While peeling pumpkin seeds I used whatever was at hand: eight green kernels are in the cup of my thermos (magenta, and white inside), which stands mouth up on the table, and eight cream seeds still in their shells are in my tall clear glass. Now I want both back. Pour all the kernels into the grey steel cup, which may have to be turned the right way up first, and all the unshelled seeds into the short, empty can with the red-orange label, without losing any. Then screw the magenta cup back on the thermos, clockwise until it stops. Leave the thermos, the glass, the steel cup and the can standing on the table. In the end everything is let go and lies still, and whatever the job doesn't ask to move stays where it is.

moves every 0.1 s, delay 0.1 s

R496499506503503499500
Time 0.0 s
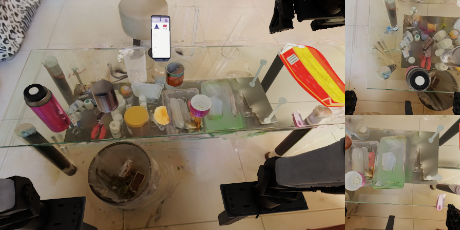C556 R569566354496588548599498512094 L407565338494588547599501512094

R492497512507506499500
R479501515508505500500
R470502516510505501500
R468500515511505501500
R468500514511505502500
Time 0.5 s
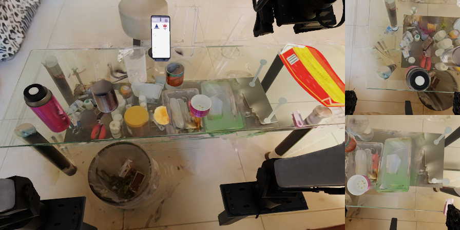C556 R559571357495587549599498513094 L407565338494588547599501512094

R468500515510505502500
R466503514509504502500
R475500513509504502500
R475502512509504503500
R471503512508504503500
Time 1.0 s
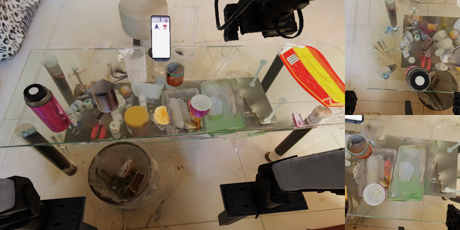C556 R546576359494585553599498515094 L407565338494588547599501512094

R463506511508502503500
R473501511508503503500
R474505512507503502500
R470507512507503502500
R461511510507502503500
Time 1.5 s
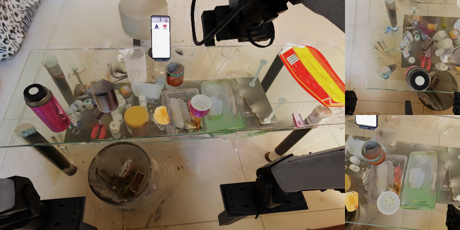C556 R533579360490582556598499518094 L407565338494588547599501512094

R471507510506503503500
R472507510507504503500
R469506510508503503500
R460511507508502503500
R471507508507502503500
